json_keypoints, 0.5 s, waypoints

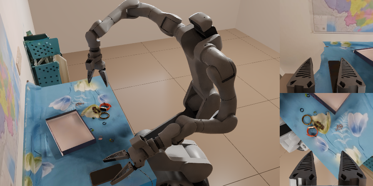R 318 -372 107, 0 0 -100, 77 -64 0, 118. L 424 336 95, 93 0 -38, 0 -100 0, 119. Base. Camera 559 1135 1060, -27 -78 -56, -94 33 0
{"right": {"points": [318.1, -372.1, 227.2, 264.7, -327.9, 107.3, 370.7, -416.8, 107.1]}, "left": {"points": [312.5, 335.5, 140.4, 424.0, 266.6, 95.0, 423.3, 405.4, 95.1]}, "base": [0.0, 0.0, 0.000]}

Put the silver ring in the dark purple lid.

{"right": {"points": [318.1, -372.3, 227.1, 264.7, -328.2, 107.2, 370.7, -417.1, 107.0]}, "left": {"points": [312.5, 335.4, 140.6, 424.0, 266.8, 95.1, 423.1, 405.6, 95.2]}, "base": [23.8, 4.9, -0.002]}
